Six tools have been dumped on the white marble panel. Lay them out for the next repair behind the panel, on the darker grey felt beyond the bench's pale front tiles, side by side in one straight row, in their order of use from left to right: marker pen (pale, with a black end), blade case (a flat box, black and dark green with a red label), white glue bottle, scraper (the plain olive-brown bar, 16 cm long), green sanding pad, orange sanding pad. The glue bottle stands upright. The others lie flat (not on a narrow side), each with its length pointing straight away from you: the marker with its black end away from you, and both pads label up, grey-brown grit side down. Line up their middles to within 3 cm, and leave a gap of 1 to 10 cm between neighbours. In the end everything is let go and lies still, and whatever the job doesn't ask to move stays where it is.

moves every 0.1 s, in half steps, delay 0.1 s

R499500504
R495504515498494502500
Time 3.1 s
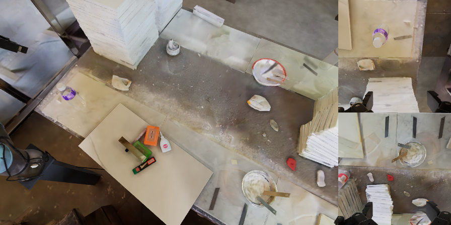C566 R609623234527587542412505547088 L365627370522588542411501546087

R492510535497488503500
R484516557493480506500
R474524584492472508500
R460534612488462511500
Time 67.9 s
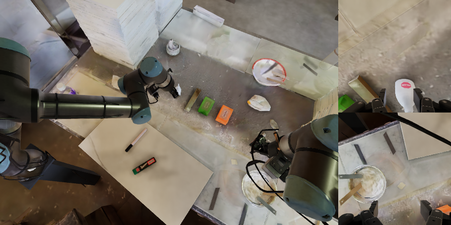C566 R581663277500600500435500576072 L509712375533592520448500586049

L500494500
L500494500
L500494500
hold
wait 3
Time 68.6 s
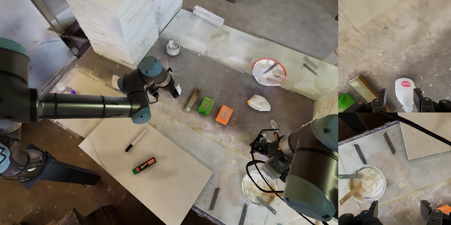C566 R581663277500600500435500576072 L509711375533592520448500586049

L499502469498500502500
L496504384489500507500
L481506264481502515500
L480508279481502515500
L450510189475502524500
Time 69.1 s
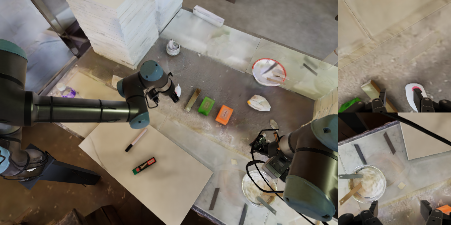C566 R581663277500600500435500576072 L508711363531594516448502586049

L453508258482500520500
L408510189478500530500
L421510260485498522500
L374512209484498530500
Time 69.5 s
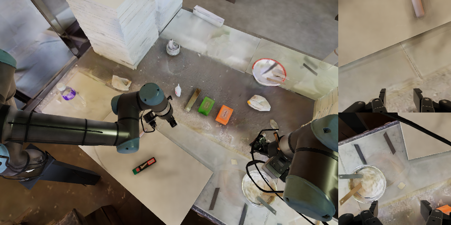C566 R581663277500600500435500576072 L503711330522597508448505585049

L395510282489498523500
L357512258491498531500
L386510323493498524500
L369510321496498526500
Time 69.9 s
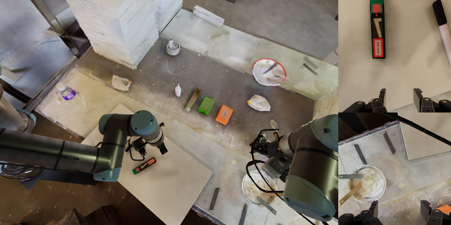C566 R581663277500600500435500576072 L489712300512599502447504585049

L383508354497498521500
L410508395498498517500
L440506434498500511500
L465504465499500506500
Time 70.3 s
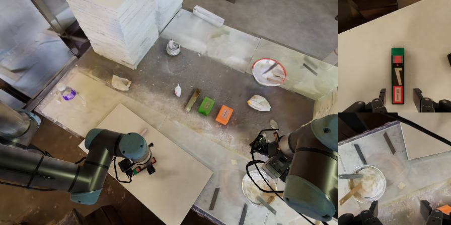C566 R581663277500600500435500576072 L476713282503600500446501584049

L482504484
L490504492
L495504495
L497504497
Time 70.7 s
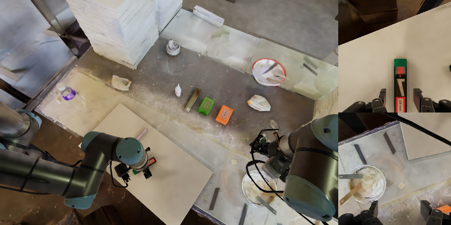C566 R581663277500600500435500576072 L473713279501600500446500584049

L498502498
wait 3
L497512505
L495522507
L495532507
L497538507
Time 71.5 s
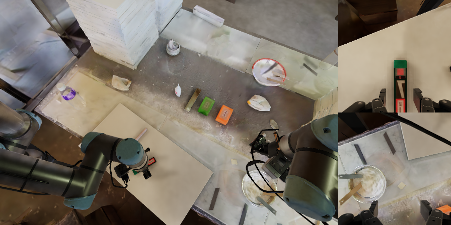C566 R581663277500600500435500576072 L473714278501600500446500584049

L499538506
L499536504
L501532504
L500528502
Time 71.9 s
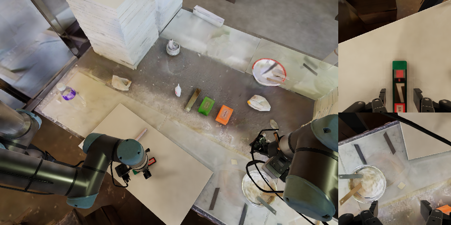C566 R581663277500600500435500576072 L472718279501600500446500584049

L500526502
L500524502
L500518502
L500512502
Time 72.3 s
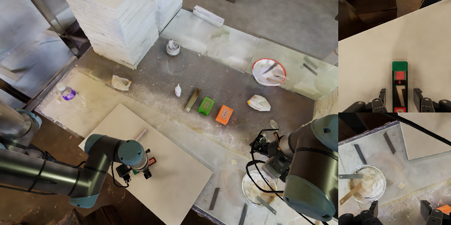C566 R581663277500600500435500576072 L472721279501600500446500584049

L500508502500500500460
L500504502500500500460
L500504502500500500460
hold
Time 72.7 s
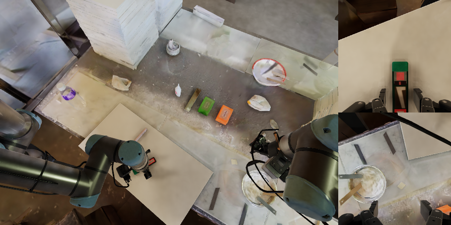C566 R581663277500600500435500576072 L472722279501600500446500584045

L500502502500500500460
L500500502500500500471
L500500502500500500473
L500500502500498500473
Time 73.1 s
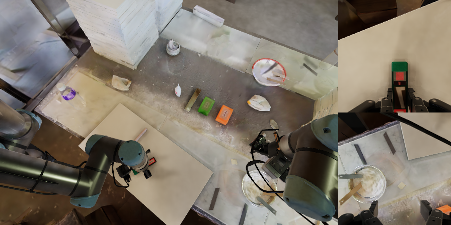C566 R581663277500600500435500576072 L472722279501600500446500584027

L500500502500498500473
hold
hold
hold
hold
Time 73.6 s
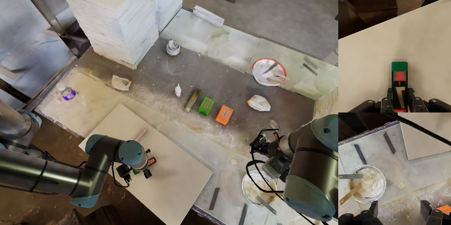C566 R581663277500600500435500576072 L472722279501600500446500584027

L500490500
L500478500
L500466500
L500454500
L502460500
L502470500
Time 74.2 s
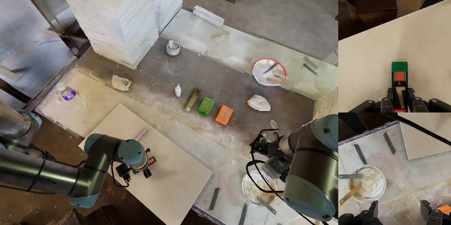C566 R581663277500600500435500576072 L472720279500600500445500584027

L502480500
L502488500
L502492500
L502494500
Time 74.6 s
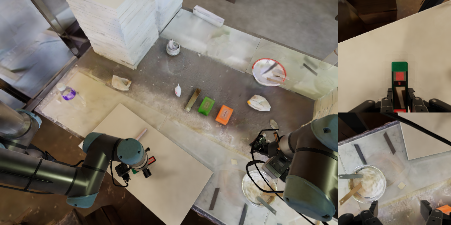C566 R581663277500600500435500576072 L472717279500600500445500584027

hold
hold
hold
hold
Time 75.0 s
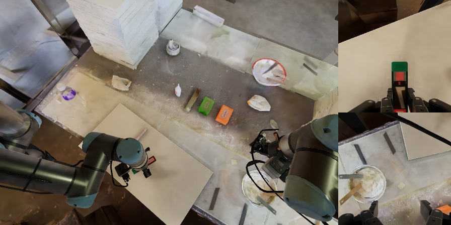C566 R581663277500600500435500576072 L472716279501600500446500584027

hold
L507500511
L530496542500494500490
L565490594500486500490
L598484658500476502490
L622480731500466502490
L601484699500472502490
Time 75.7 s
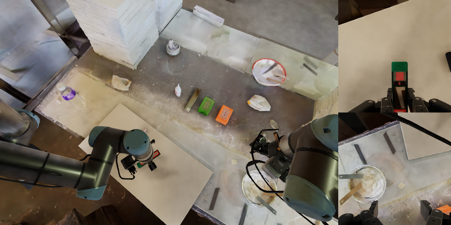C566 R581663277500600500435500576072 L479715289501600500441500581027

L599482752500466502490
L567490694500474502490
L564488752500468502490
L543492695500476500490
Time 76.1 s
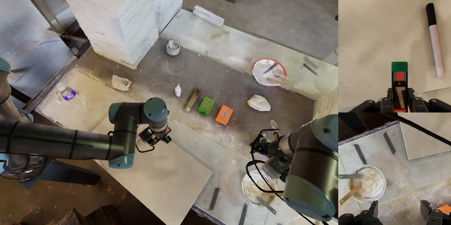C566 R581663277500600500435500576072 L492712316501600500431500573027

L536492758500470500490
L522496702500478500490
L509496756498472500490
L489498792498468502490
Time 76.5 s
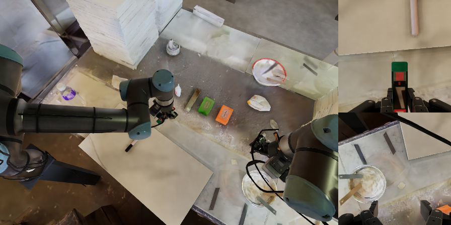C566 R581663277500600500435500576072 L497711343501600501424500565027

L485498739498474502490
L469500749498472502490
L459502725500474500490
L459504688500480500490
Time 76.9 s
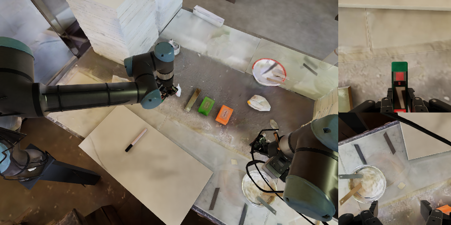C566 R581663277500600500435500576072 L496710374500600500417500555027

L467504633500486500490
L477504581500492500490
L487504542
L492506520
